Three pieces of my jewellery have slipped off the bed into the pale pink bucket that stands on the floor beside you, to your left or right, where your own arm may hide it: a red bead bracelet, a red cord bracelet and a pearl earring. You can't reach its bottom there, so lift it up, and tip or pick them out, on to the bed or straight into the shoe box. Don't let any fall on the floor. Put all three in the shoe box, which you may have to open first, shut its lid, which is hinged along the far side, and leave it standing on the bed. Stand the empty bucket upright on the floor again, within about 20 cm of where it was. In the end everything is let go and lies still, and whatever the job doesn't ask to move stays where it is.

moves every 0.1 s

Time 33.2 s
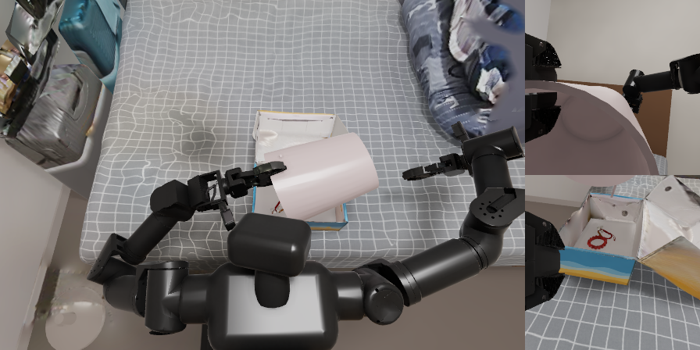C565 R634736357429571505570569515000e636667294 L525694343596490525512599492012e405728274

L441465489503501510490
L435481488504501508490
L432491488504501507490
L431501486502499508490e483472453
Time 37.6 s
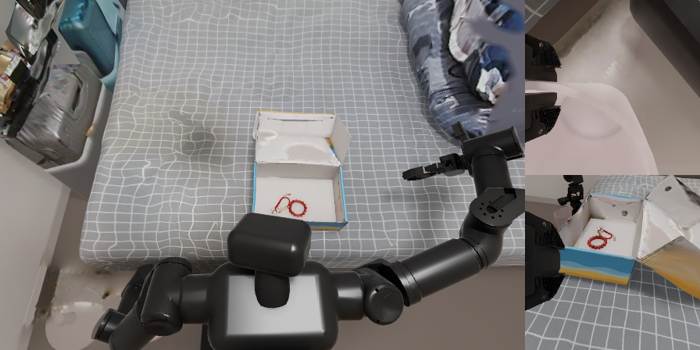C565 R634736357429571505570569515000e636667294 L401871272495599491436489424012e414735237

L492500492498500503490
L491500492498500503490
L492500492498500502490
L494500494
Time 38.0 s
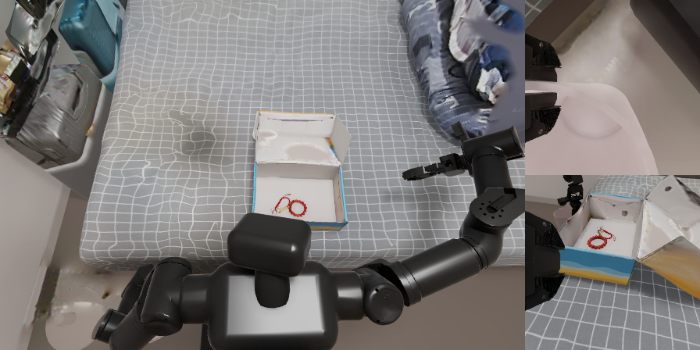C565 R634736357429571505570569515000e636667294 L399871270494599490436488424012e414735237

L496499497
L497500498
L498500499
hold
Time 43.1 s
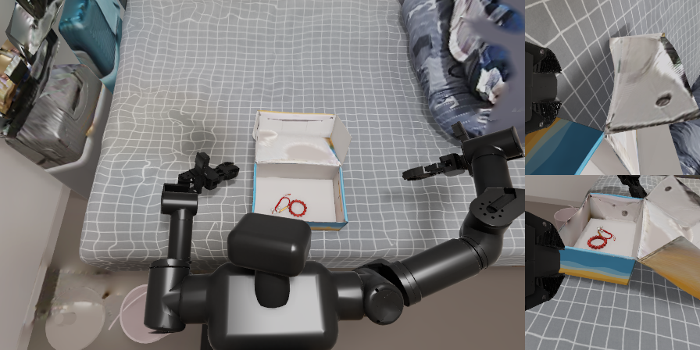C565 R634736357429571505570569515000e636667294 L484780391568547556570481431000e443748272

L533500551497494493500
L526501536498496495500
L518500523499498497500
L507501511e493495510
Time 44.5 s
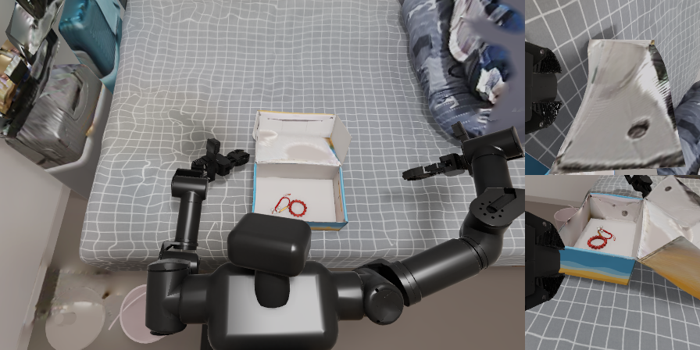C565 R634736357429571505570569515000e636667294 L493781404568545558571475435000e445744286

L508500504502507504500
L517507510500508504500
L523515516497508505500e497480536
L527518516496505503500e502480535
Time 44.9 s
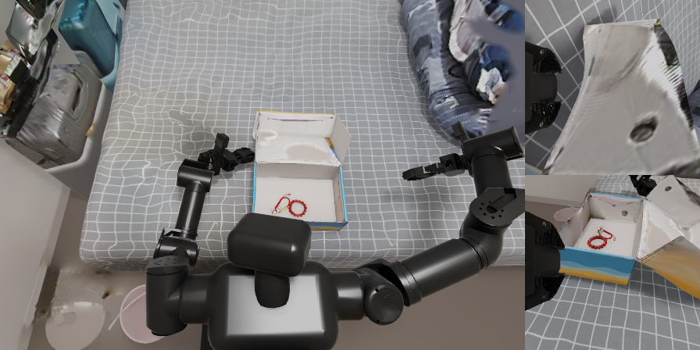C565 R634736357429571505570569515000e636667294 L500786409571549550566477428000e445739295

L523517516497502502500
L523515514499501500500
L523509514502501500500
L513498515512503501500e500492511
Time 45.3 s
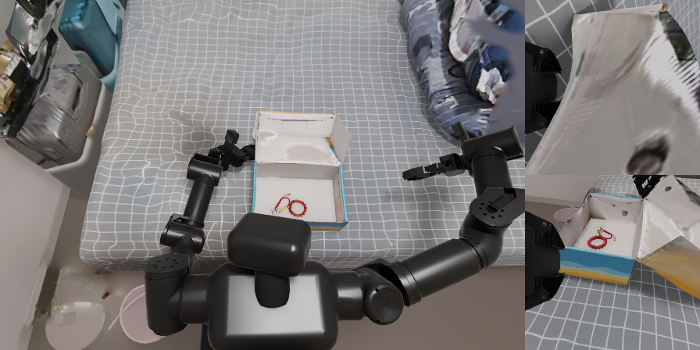C565 R634736357429571505570569515000e636667294 L508790416572548550565480426000e449734303

L507488514520506502500e492494506
L499485510521508505500
L500481508521508506500
L502475510522507506500
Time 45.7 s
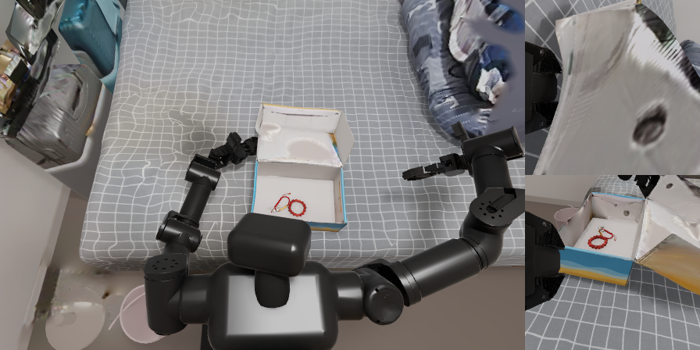C565 R634736357429571505570569515000e636667294 L509783420574537556557509418000e446733304

L502475510522506507500
L503473508522506508500
L503472506521506508500e488493506
L503471503521506507500e486492505
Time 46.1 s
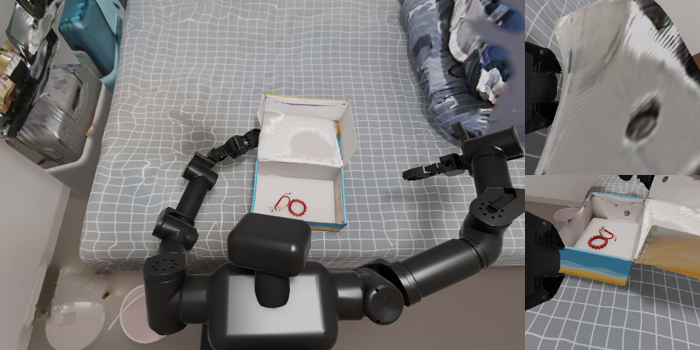C565 R634736357429571505570569515000e636667294 L510771424575527560548541422000e443731306

L503471500522506508500
L504471496522506507500
L505470494522507506500
L505470491522508506500
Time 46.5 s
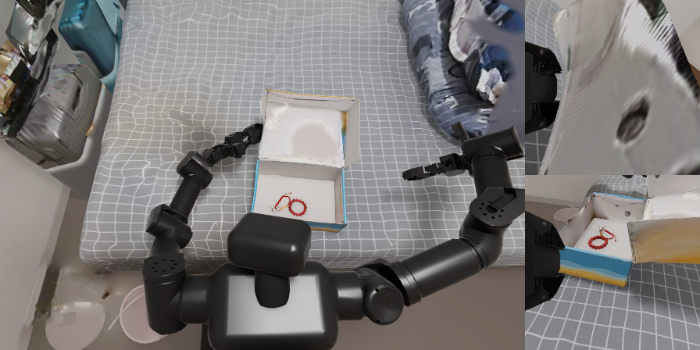C565 R634736357429571505570569515000e636667294 L511759422579515560536568436000e439729307

L504470489522508506500
L503471485522508506500
L502473482522508506500
L502475478522508506500
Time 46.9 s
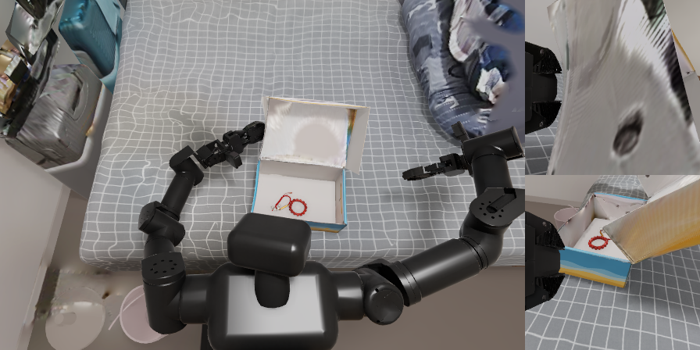C565 R634736357429571505570569515000e636667294 L512748417583505555524586456000e434726308

L502477476522508506500
L502480473522508506500
L502482472521507507500
L501486471521506507500
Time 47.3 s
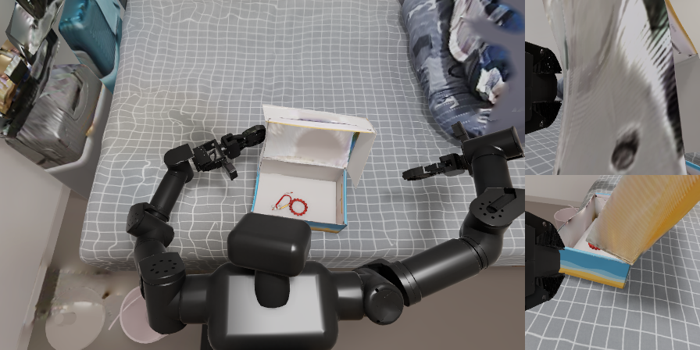C565 R634736357429571505570569515000e636667294 L512739405589496545510599488000e425724305

L500489470522506507500
L499493470522505508500
L499494470522504508500
L499497470522504508500
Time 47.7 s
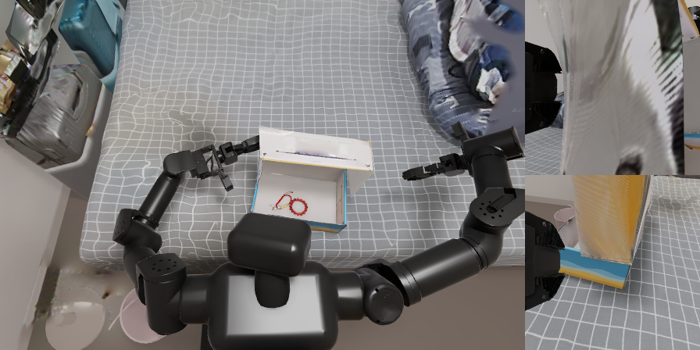C565 R634736357429571505570569515000e636667294 L512735393593494537499598520000e417724299

L499499470522504508500e478497482
L492498478514502506519
L485498484507501505519
L478496491503500504536
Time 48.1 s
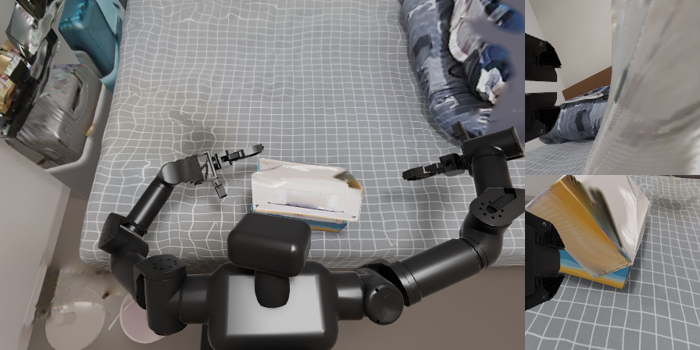C565 R634736357429571505570569515000e636667294 L508734385594496533491592537017e409722293

L474493495501499504527
L476494495502499504534
L479495494502499504524
L488497494502500503521
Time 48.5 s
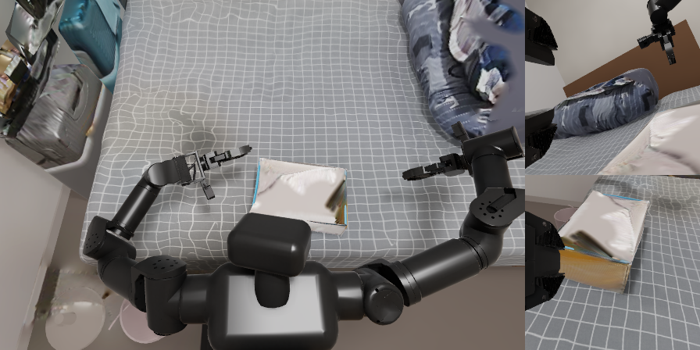C565 R634736357429571505570569515000e636667294 L499732383594500534486591539053e403717289

L494498495502500502512
L499500497501500501506
hold
hold
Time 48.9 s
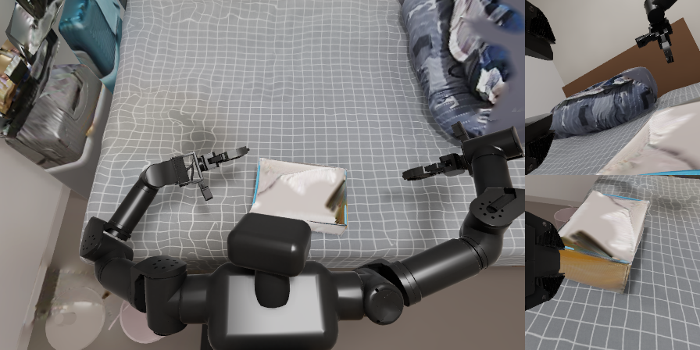C565 R634736357429571505570569515000e636667294 L498732382594501534485590540062e401717288

hold
R500500500500500500540
R500500500500500500540
R500500500500500500540
R500500500500500500540
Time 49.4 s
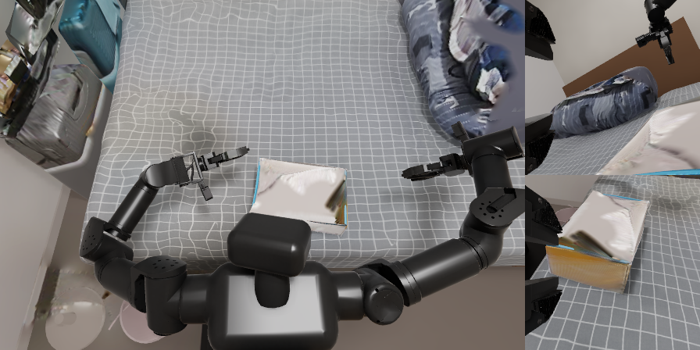C565 R634736357429571505570569515043e636667294 L498732382594501534484590540062e401717288

R500500500500500500540
R500500500500500500534
R500500500500500500520
R500500500500500500509
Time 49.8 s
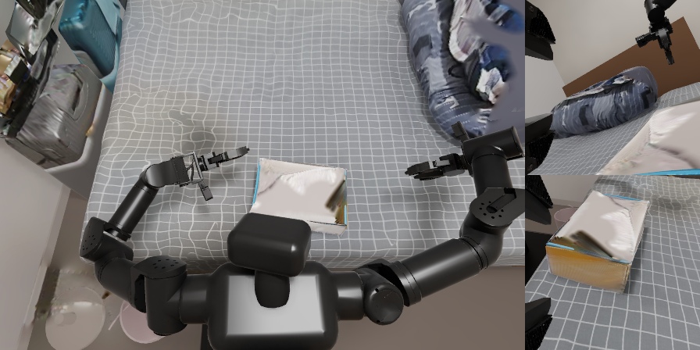C565 R634736357429571505570569515082e636667294 L498732382594501534484590540062e401717288

hold
hold
hold
hold
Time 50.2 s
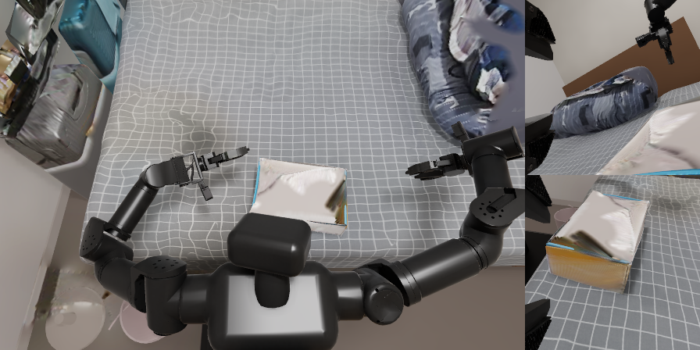C565 R634736357429571505570569515083e636667294 L498732382594501534484590540062e401717288

hold
hold
hold
hold
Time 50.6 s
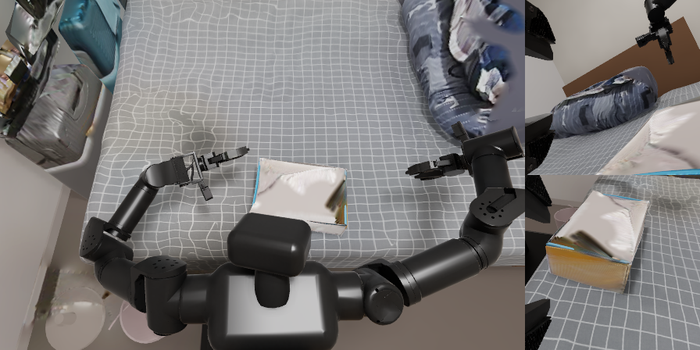C565 R634736357429571505570569515083e636667294 L498732382594501534484590540062e401717288

hold
hold
hold
hold
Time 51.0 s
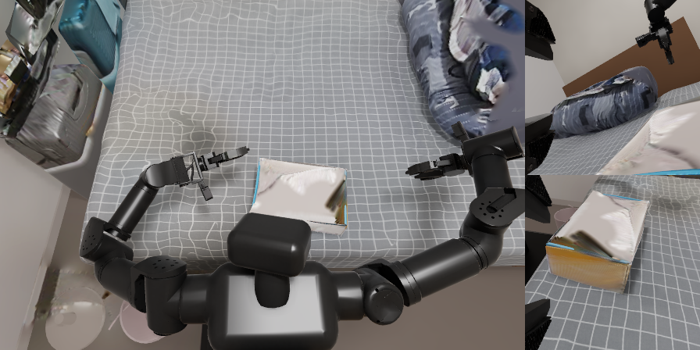C565 R634736357429571505570569515083e636667294 L498732382594501534484590540062e401717288

done
